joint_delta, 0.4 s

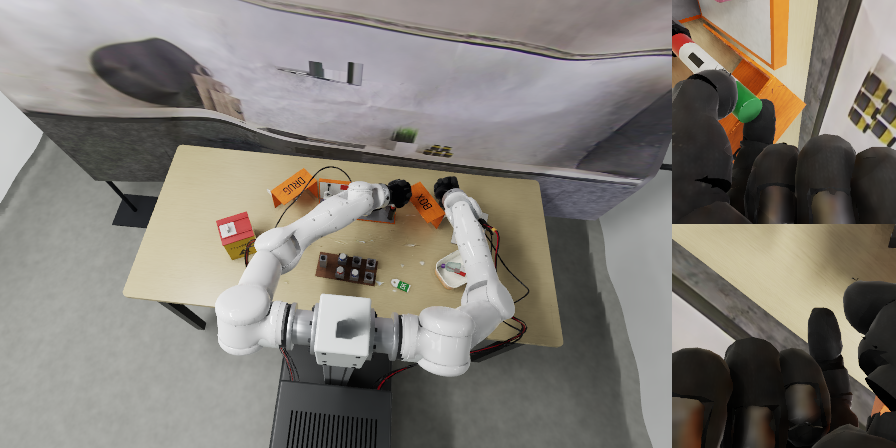R joints -55 -51 55 -66 -70 -13 17, 613 -332 116, 0 0 -100, -100 7 0, 12, tips -32 -153 182, -17 -166 180, -25 -129 97, -21 -133 86, 2 -125 79. L joints 36 -90 -25 -56 94 -24 -5, 571 -160 165, 29 -3 -96, 55 -82 19, 13, tips -29 136 199, -11 154 190, -20 121 109, -9 124 99, -1 122 84. Camera -181 10 1372, 46 3 -89, 10 -100 1

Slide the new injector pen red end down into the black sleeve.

R500500500500500500500499t500500500m500500500l500500500 L504495506516506508516487t500500500i500500500r500500500
